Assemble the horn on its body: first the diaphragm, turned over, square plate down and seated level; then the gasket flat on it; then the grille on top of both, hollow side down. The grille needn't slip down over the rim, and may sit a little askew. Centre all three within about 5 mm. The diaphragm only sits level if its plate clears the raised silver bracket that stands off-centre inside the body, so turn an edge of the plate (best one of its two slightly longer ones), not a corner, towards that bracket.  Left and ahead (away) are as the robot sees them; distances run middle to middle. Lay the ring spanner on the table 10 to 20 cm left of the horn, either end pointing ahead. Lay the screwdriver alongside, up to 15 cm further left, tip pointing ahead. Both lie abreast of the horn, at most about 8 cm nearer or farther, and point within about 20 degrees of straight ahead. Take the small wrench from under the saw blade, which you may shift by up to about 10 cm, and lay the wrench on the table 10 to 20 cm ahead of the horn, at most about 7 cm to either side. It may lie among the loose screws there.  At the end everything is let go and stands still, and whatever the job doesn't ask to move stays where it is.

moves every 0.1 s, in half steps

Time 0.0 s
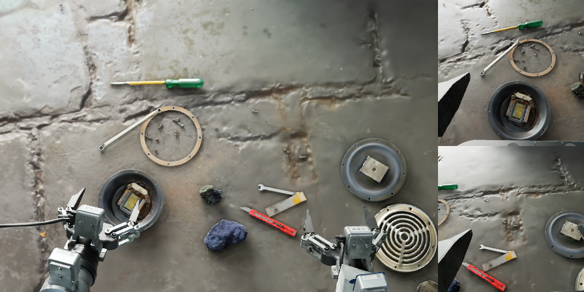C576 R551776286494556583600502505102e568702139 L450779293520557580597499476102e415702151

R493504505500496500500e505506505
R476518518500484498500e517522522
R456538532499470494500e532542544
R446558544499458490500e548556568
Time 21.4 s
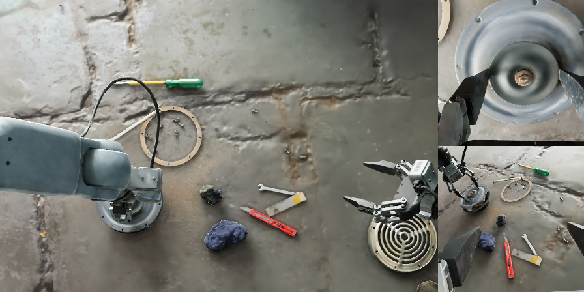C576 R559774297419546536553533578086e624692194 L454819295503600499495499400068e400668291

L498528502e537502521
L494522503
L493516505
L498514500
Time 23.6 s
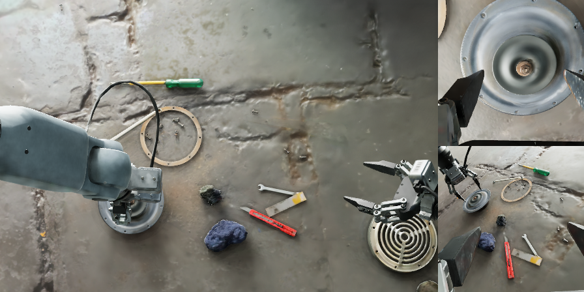C576 R559774297419546536553533578086e624692194 L453819295502600499494499400078e409663296

L502440500500500500468
L501432494500500500468
L503456495500500498477e498458502
L503484495498500498493e509480505
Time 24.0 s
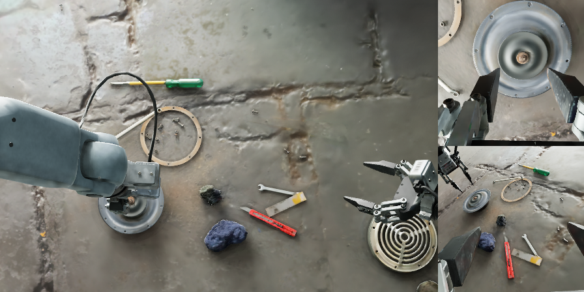C576 R559774297419546536553533578086e624692194 L453809295503600499494499400047e407655296

L497498496
hold
hold
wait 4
L497504508500496502500e502504502
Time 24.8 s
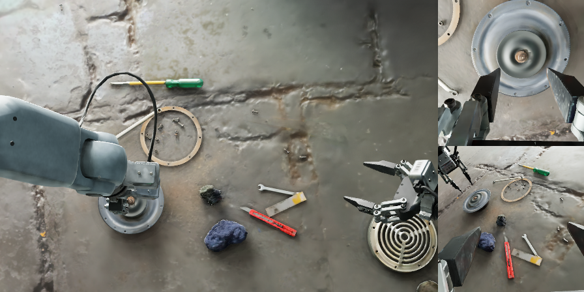C576 R559774297419546536553533578086e624692194 L453809295502600498495498400046e408654296

L484516533501484504500e508510503
L473528564499470508500e517516506
L465534594499460510500e523524509
L470532617503452506500e527528508
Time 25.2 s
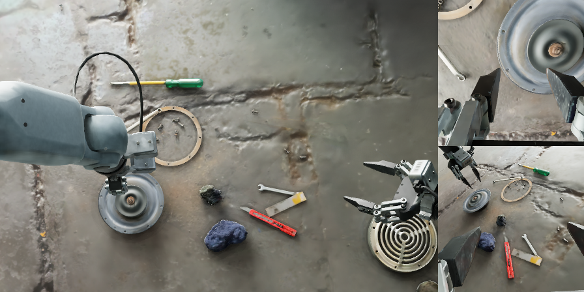C576 R559774297419546536554533578086e624692194 L448814308498600496519496402046e412657298

L476528627505448503500e527530508
L486522627506448499500e529530506
L496514618508454497500e527528506
L500508597507464495500e521524503
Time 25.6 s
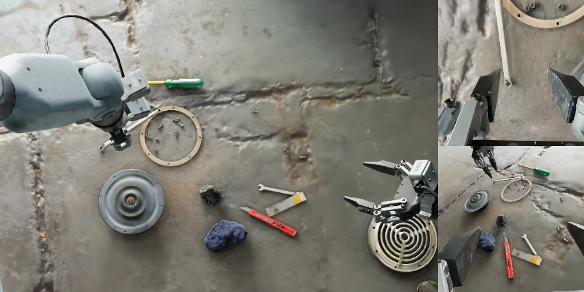C576 R559774297419546536553533578086e624692194 L446818330501600498552498414046e417662299

L502504560505478495500e512516502
L500502526502492500500e504508499
L501502504
hold
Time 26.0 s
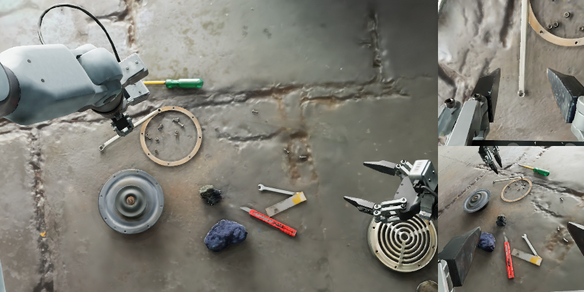C576 R559774297419546536554533578086e624692194 L446818336501600500557499418046e418664299

hold
hold
L500524500500500500491
L502544500500500500491
L502554498500500500485
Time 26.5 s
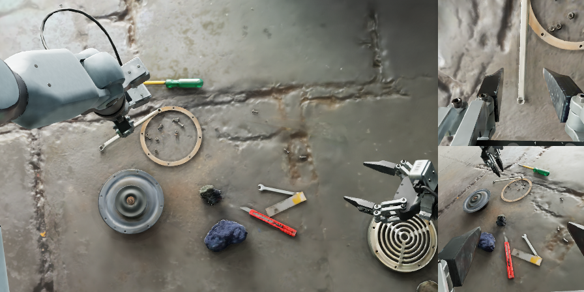C576 R559774297419546536554533578086e624692194 L447824335502600499557499418037e420669299

L500552502500500500489
L499540504500500500493e526532498
L499528504e522522499
L494518503
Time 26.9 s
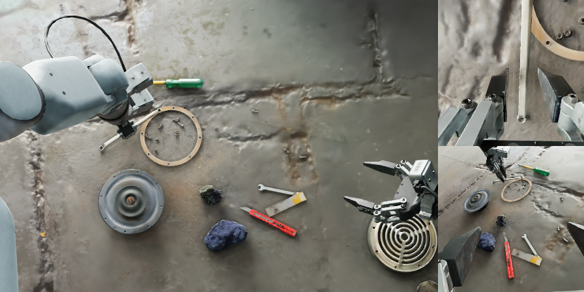C576 R559774297419546536554533578086e624692194 L447831336502600499557499418029e425675298

L496514501
L498508500500500500471
L500502500500500500471
L498500500500500500482
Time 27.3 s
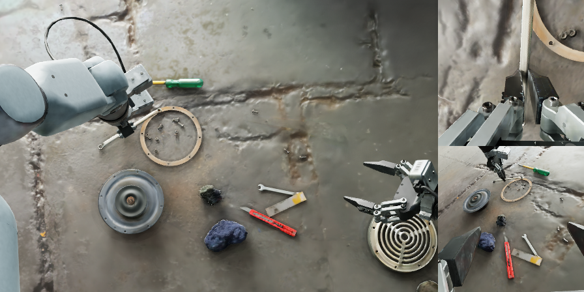C576 R559774297419546536554533578086e624692194 L447832336502600499557499418008e425677298

L498500500500500500494
L498500500500500500494
L498500500502500500494
L500492500
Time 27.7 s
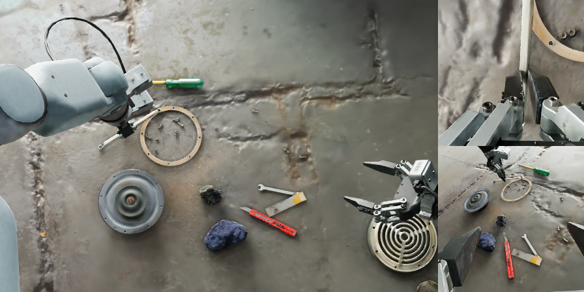C576 R559774297419546536554533578086e624692194 L447832336502600500557499418008e424675298

L500486500
L500440502
L498398502
L503426506
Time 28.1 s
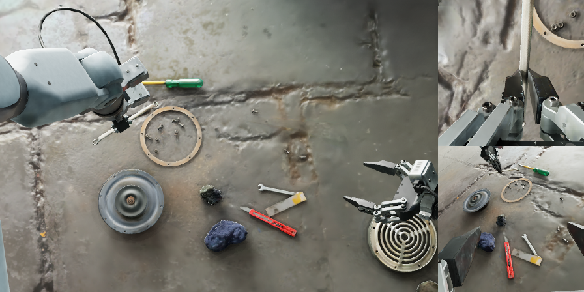C576 R559774297419546536554533578086e624692194 L446820337501600501557500418008e420666300

L508476499e505474505
L503502490e513496504
hold
L501498504
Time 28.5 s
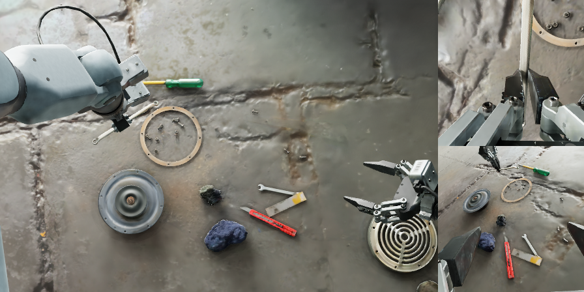C576 R559774297419546536554533578086e624692194 L447819336502600500557499418007e420663300

hold
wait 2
L485500478500486500494
L466502456500472500494
L455504440498468500494
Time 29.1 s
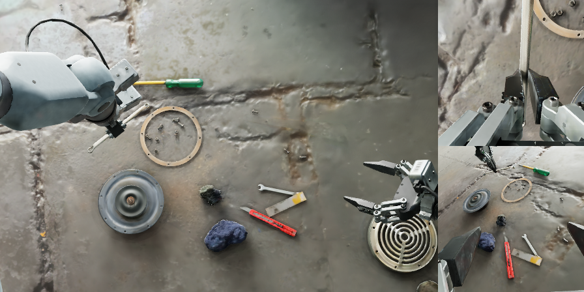C576 R559774297419546536554533578086e624692194 L442819331501600501567500426007e415662298

L463502439498470498494e460488488
L468502442498470498494e464486487
L458502443498470500494
L457504439498468500494
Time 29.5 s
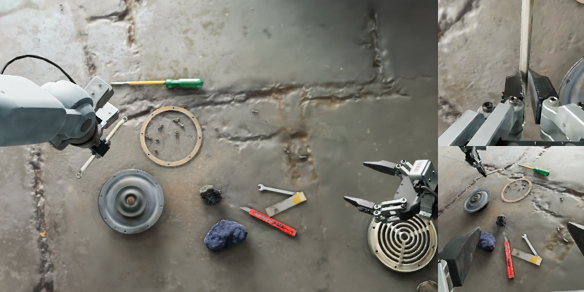C576 R559774297419546536554533578086e624692194 L433819320501600501582499443007e406660295

L461502441500468500494
L463502441500468498494
L463504437498468498494
L461504439498468500494
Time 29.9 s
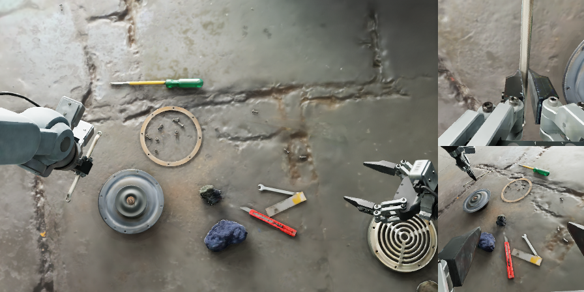C576 R559774297419546536554533578086e624692194 L425820309501600502594499465007e395660289

L463504439498470500494
L463506441498470498494
L466508442498470498494
L471518456500478500494
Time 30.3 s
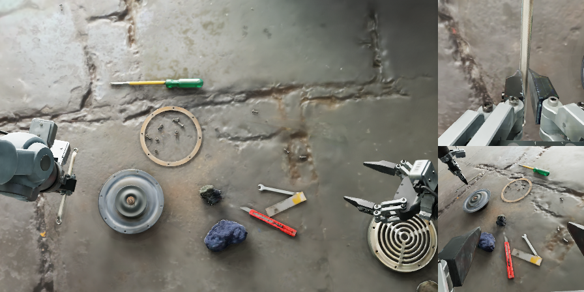C576 R559774297419546536554533578086e624692194 L417821299502600502599499485007e388661283

L481528466500484500494
L491538479498492500494
L493546491
L498540498
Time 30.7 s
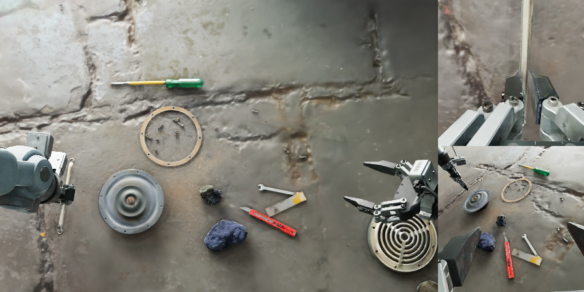C576 R559774297419546536554533578086e624692194 L416828295502600501599499490007e388667282

L496530499
L496518501
L498512500
L500508500500498500520
